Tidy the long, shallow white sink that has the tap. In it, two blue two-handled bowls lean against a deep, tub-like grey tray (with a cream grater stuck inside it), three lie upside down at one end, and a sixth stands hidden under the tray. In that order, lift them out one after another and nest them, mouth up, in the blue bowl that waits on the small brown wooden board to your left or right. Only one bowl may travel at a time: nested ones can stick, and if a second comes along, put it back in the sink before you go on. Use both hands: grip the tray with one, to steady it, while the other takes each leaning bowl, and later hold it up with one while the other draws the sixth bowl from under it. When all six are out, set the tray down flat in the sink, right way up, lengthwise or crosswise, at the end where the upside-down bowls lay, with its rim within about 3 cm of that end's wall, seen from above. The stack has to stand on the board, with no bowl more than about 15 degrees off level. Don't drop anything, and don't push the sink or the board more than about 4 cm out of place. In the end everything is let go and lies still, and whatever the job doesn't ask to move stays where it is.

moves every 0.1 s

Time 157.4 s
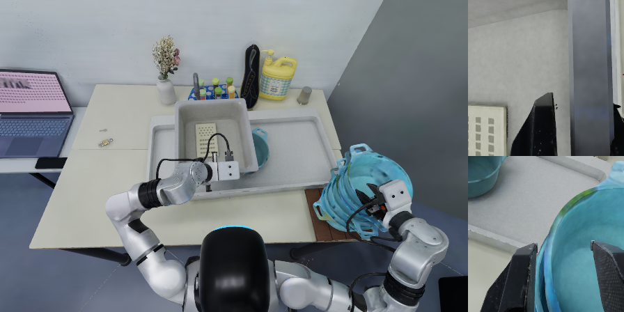C559 R590636308480549585591477535027e584641240 L500660331547576544509546412015e443633293

hold
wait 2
R496499501502498498508 L496499499
R493497502504497496508 L493497499
R484501492507493491505 L488493498
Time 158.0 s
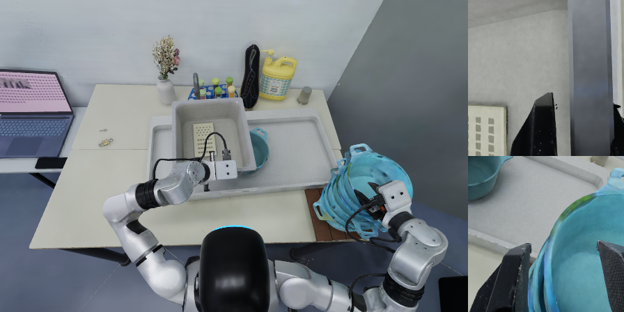C559 R589635307480546586589473536035e584643239 L498659331547576545511545412015e441633292

R477507482509490487500 L485490497
R474515478510488485500 L483487497
R472519481509487484500 L482488497
R475527489506488485500 L488492497
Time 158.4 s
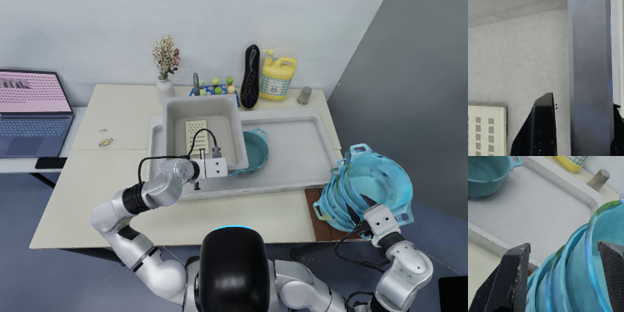C559 R582639300477537590580455539035e580655231 L492655330547576545510546412015e437631287

R477531496504489486500 L492495498
R481537504502490488500 L497498499
R484541508502491489500
R486543512501492490500
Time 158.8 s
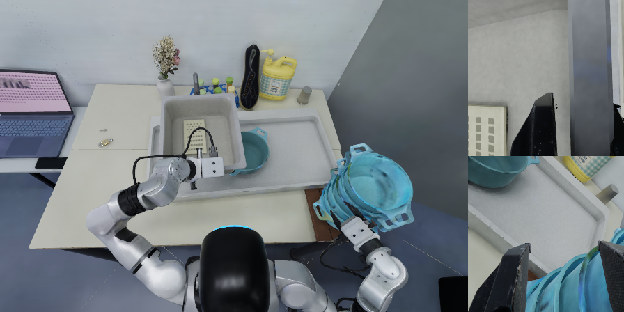C559 R577651300472534590570443543035e575667229 L491654330548576545510546412015e436630286

R487543515500492490500
R489531512499494492500
R488530514499494493500
R486532517499494492500
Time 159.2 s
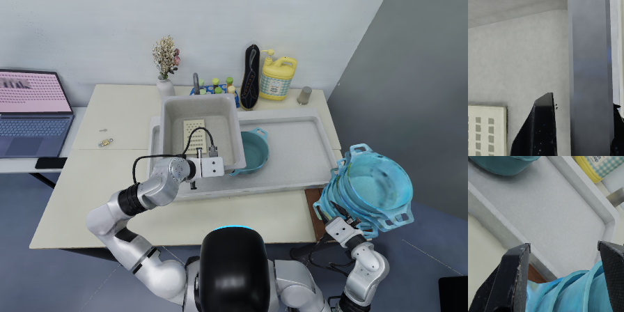C559 R574662304470536589563437546035e571673229 L490654330548576544510546412015e436630286

R486530516500495493500
R483529518499495492500
R481529521500495492500e499506505
R481526520500495492500
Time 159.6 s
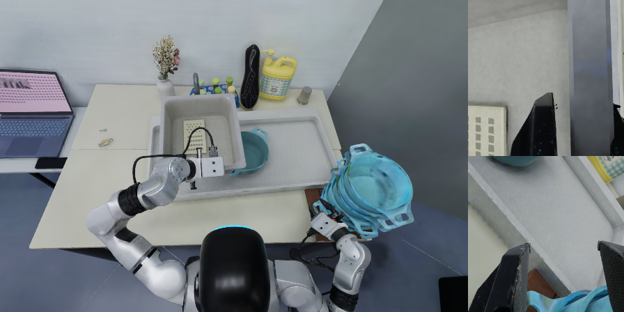C559 R570673311470538588556433548035e569677231 L490654330548576544510546412015e436630286

R479525521500494492500
R478525524500495492500
R479523522499495492500
R477523523499496492500
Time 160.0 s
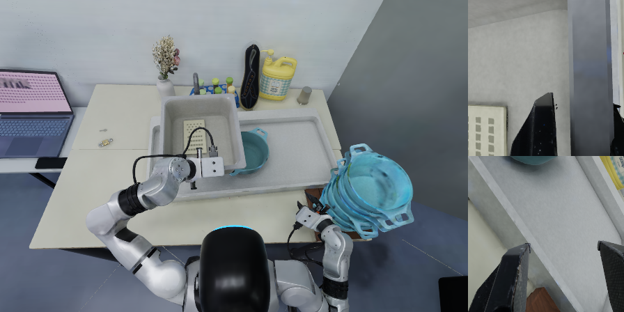C559 R564681318470541586548428551035e570679235 L491654330548576544510546412015e436630286

R475522525499496492500
R473522527499496491500
R471521525499496490500
R469520524500496490500
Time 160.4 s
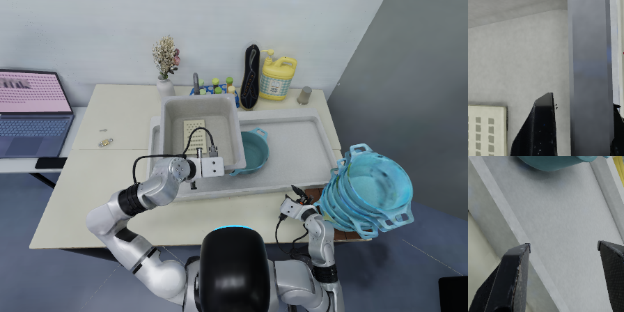C559 R556688327472544585539424552035e571681243 L491654330548576544510546412015e436630286

R467519524500496490500
R476513516500497492500
R473509513501497491500
R467507514502497490500
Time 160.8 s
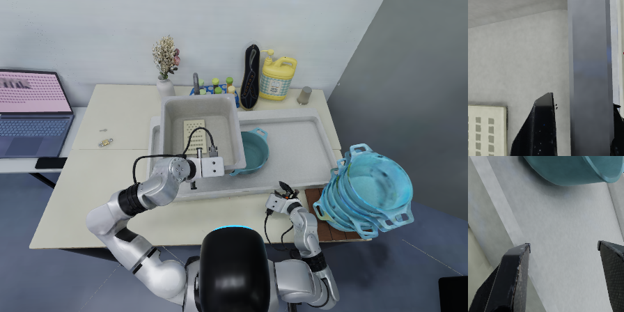C559 R548694334474548584530421554035e570684251 L491654330548576544510546412015e436630286

R461505517503496489500
R458503512503496488500
R457501508502496487500
R460498506503496489500
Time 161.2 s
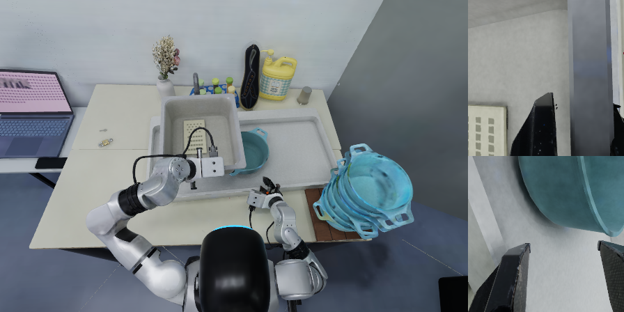C559 R534695338478549584517417553035e565688262 L491654330548576544510546411015e436630286

R460494503504497489500
R458492501504497489500
R462489501505497490500
R465491502505497490500
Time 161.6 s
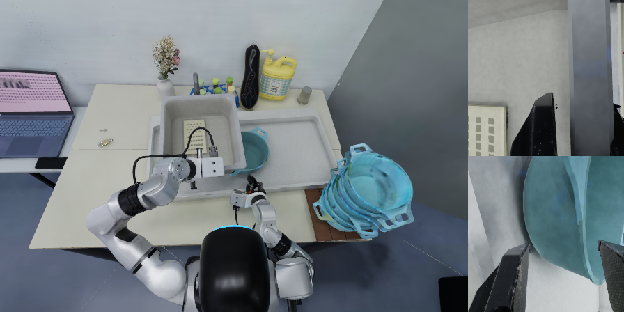C559 R523695339481550585507415552035e558690269 L491654330548576544510546411015e436630286

R468492502505497491500
R469491503505497492500
R474491503505497494500
R478491502504497495500
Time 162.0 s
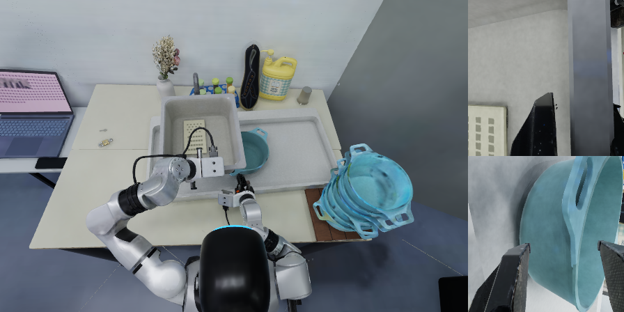C559 R514695340484550585498413550035e550691274 L491654330548576544510546411015e436630286

R481491502504497496500
R485490501504498498500
R487491502504498499500
R488491504504498499500
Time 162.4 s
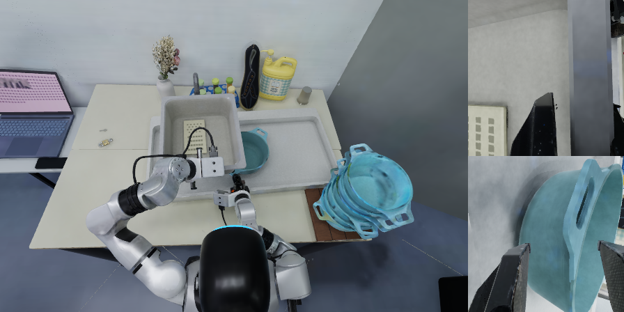C559 R510695341486550585494413550035e547691276 L491654330548576544510546411015e436630286

R487491505504497499500
R486490506505497499500
R486491505505497500500
R487491503504497500500
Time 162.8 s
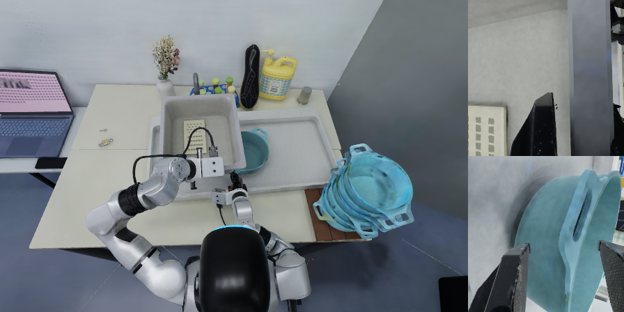C559 R509696343487549586492413549035e545690277 L491654330548576544510546411015e436630286

R489490501503497501500e499496508
R490489500503497501500
R491490499503497501500
R492491499503497501500
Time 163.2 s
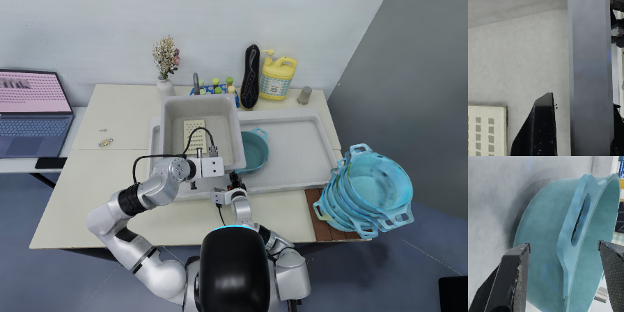C559 R508696343487549586491413548035e545690278 L491654330548576544510546411015e436630286

R492491500503497501500
R493491500503498501500
R495493500
R498496500
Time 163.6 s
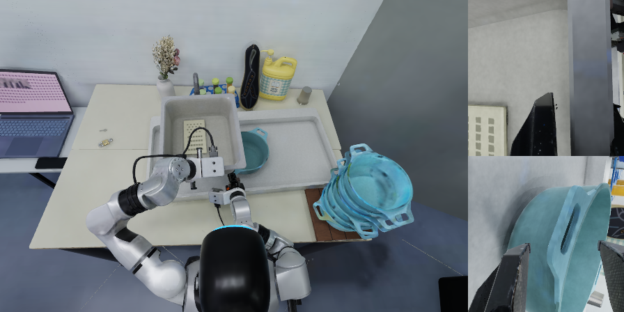C559 R506694343485548587491412547035e545690279 L491654330548576544510546411015e436630286

R500497500
hold
hold
hold
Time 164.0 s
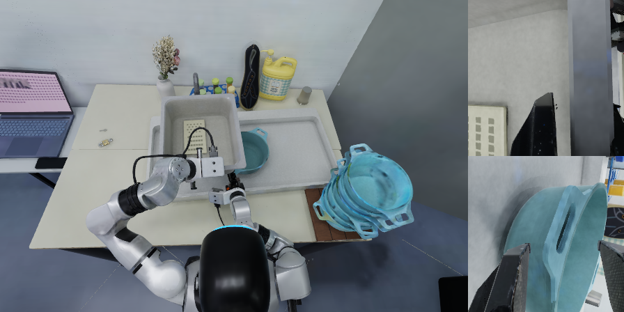C559 R506693343485547587491412546035e545689279 L491654330548576544510546411015e436630286

hold
R497505510500501501500
R495508517
R496512517
R499512515
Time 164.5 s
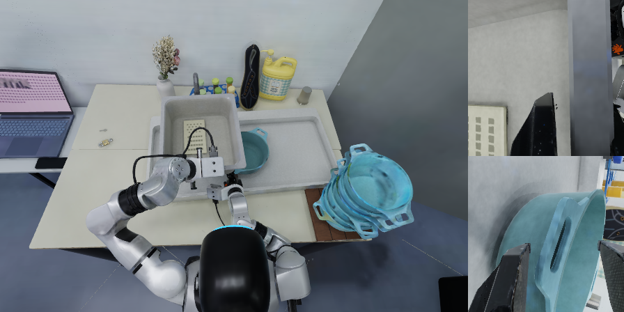C559 R505694347485545588492411545035e543689280 L491654330548576544510546411015e436630286

R499511514
R499510513
R500509510
R500507509
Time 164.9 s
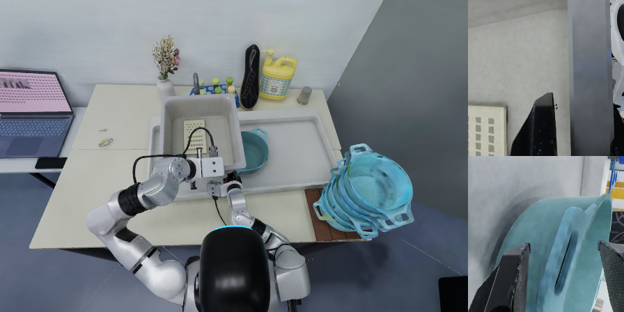C559 R504697352485546588492411545035e541688282 L491654330548576544509546411015e436630286

R499506508
R499506508
R499506507
R499505506
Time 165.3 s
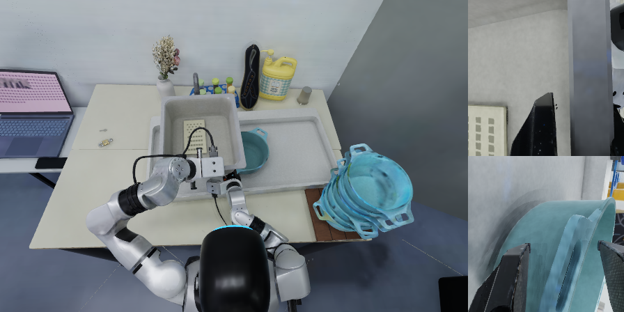C559 R504698354485546588492411545035e541688283 L491654330548576544509546411015e436630286

R500504504
R500503502
R500502501
hold
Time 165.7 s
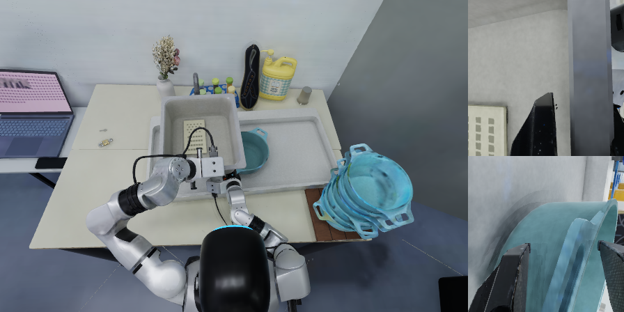C559 R504699355485546588492411545035e540688283 L491654330548576544509546411015e436630286

hold
hold
hold
hold
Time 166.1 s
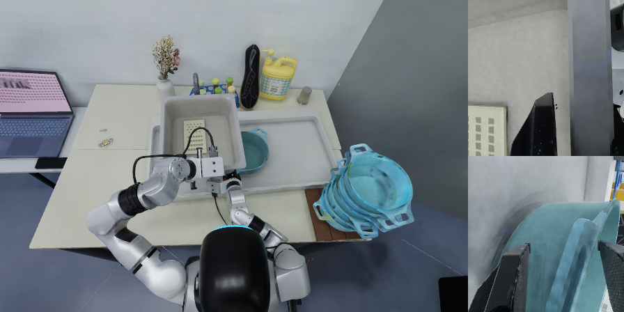C559 R504699355485547587493412546035e540687283 L491654330548576544509546411015e436630286

hold
R500500500500501500464
R500500500500501500464
R501504498498501500478
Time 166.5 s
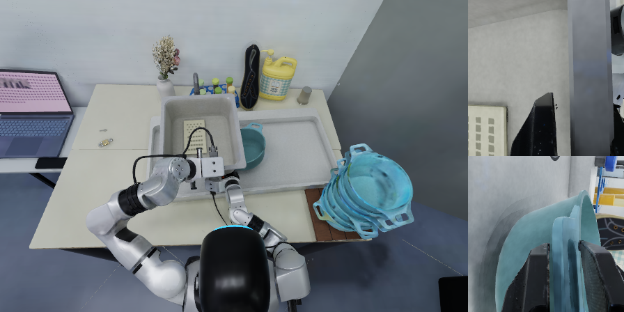C559 R502696356483542589493409541014e540687284 L491654330548576544509546411015e436630286

R506512496495502499487
R505511497495502499487
R505512497495502499487
R505511497496502499490
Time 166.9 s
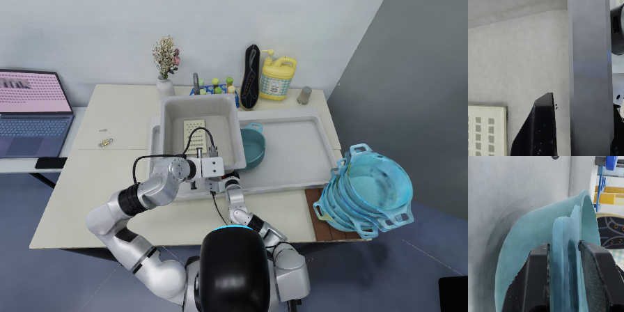C559 R502696356484542589493409541014e540687283 L491654330548576544509546411015e436630286

R505511497496501499490
R505506497501502500490
R505499497506501501490
R506491497514502502490
R505482497519501503490
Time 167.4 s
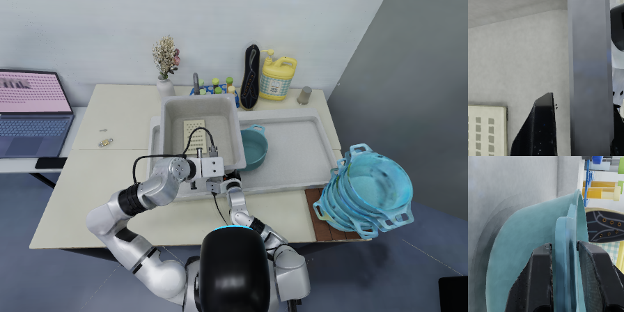C559 R504694356485532593496405532010e541689281 L491654330548576544509546411015e436630286

R507478496522501503489
R507474495523500503492
R516475492519503502494
R523476491515506502500
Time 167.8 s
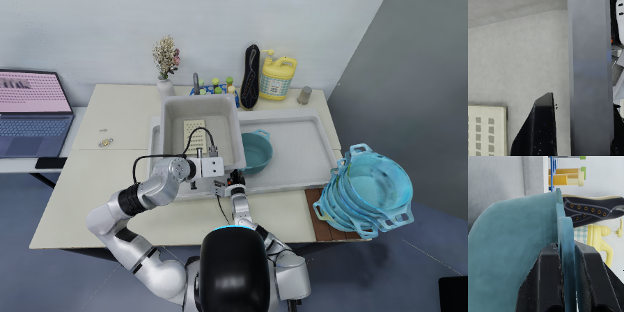C559 R509691353488516598499401516005e543691276 L491654330548576544509546411015e436630286

R525471492515507501500
R521471494514506501500
R513476497511504501496
R511480497509503500496
